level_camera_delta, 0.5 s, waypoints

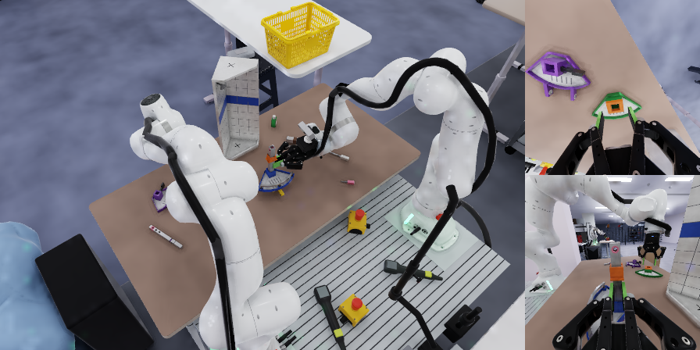R 43 1054 908, -89 0 -46, -46 -2 89, 18. L -301 1115 936, 17 99 1, -11 1 99, 56. Camera 1171, 0 78 63, 100 0 0

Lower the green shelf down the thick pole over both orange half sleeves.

R500500500500500500482 L503523502500500500501
